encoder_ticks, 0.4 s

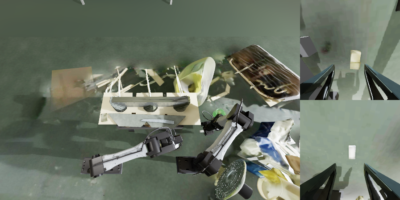R joints -44 175 84 1 -2 37, 245 -479 66, 1 3 -100, -99 -17 -2, 64. L joints -72 180 104 -13 -2 23, 130 -130 66, 4 1 -100, -99 10 -4, 70. Camera 57 -2 1138, 41 0 -91, -1 -100 0
1550,4040,3000,2060,2028,2465,64,1229,4097,3229,1897,2025,2314,70

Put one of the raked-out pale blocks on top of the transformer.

1549,4040,3001,2060,2028,2465,64,1222,4104,3223,1903,2040,2319,70
